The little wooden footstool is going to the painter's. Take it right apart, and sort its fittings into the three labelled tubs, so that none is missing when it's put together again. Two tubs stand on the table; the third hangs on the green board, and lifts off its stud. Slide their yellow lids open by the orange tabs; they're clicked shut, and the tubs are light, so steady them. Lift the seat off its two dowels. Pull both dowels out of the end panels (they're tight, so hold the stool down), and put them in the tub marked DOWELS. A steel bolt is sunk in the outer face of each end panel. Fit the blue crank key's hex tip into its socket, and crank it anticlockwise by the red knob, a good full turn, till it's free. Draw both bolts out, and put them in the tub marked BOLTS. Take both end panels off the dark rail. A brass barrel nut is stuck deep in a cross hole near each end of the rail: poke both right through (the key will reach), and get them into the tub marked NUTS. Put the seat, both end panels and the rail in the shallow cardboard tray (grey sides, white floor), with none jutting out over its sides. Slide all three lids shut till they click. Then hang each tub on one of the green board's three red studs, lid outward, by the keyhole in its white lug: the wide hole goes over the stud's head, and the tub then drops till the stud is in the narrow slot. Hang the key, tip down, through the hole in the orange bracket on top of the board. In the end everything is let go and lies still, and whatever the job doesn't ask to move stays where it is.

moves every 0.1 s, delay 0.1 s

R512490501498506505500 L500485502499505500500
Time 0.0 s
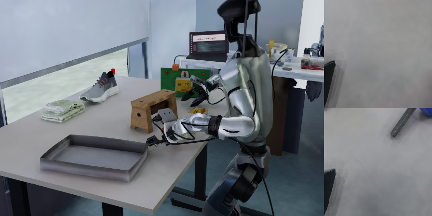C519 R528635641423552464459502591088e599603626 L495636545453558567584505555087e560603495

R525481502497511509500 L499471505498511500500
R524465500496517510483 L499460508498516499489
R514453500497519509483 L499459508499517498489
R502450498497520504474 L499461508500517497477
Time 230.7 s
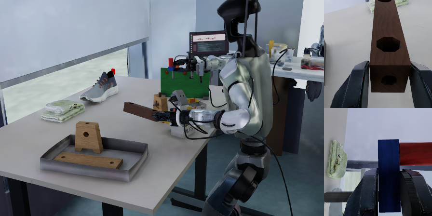C519 R508582603404505472496400494016e591582639 L491612549415517550552523582028e560596490

R496496529501515503490 L475489477498486502490
R496496530501515502490 L475489477498486502490
R497497529500514502490 L476487476498487501490
R498498530500515502490 L475486473498486500490e486494497
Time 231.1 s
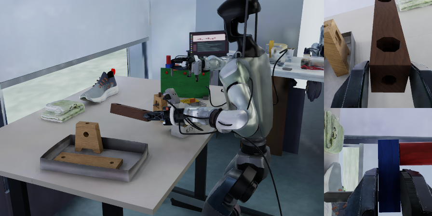C519 R507582613401504489497400495016e593584638 L483610542408516535538525589028e557597490

R498497533500516502490 L473483471499486501490
R499496534501515502490 L473483469500486499490
R499497535500515501490 L473484466500486497490
R499497535500516501490e499506498 L473483466500487496490
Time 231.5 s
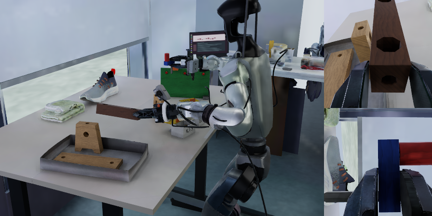C519 R507582624400503507497400496016e593585638 L475605532403517519523526594028e553595490

R500497524500511501490e499507498 L481488476500492498490
R501495527501512502490 L482491476501493494490
R502495535502514502490 L480492473503494490490
R501495535501515502490 L480491473503495489490
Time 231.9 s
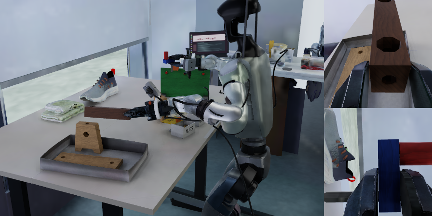C519 R507582634403503522497400498016e593586637 L468602523403524510516524596028e549593489

R502494537501515502490 L484496477504497488490
R502493539501516502490 L488499482505499487490
R503494538501515501490 L490500485505500487490
R503493539501515501490 L493502489505501487490
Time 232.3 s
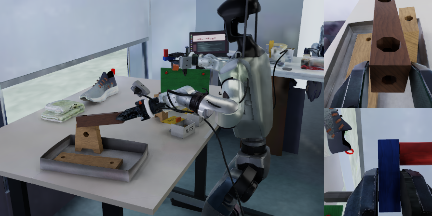C519 R507582647408503540497400499016e591587637 L463603516408539509516517597028e545588488

R504493541501516501490 L495504491505502487490
R504493539500516502490 L496504493505502488490
R504494540500516501490 L496505494505502488490
R505494541500516501490 L497506496505503488490
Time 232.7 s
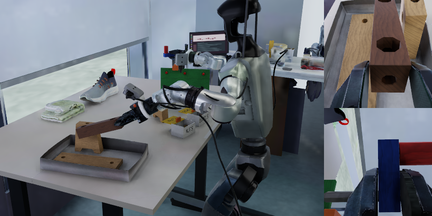C519 R509581660417503556497400501016e589586638 L463607514417554513521509597028e543583487

R505495541501515501490 L498506497505503488490
R505496537501514500490 L498503498503502493490
R504495533501513500490 L498498499502501497490
R503495528501511501490 L497494499
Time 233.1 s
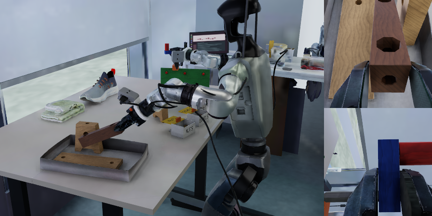C519 R510580674429503570498400502016e585586638 L463611513425563518525502597028e540580487

R504496523501509500490 L497492499
R503494519502507500490 L496492500
R501493512503505501490 L496491500
R500498505503502501490 L497493500
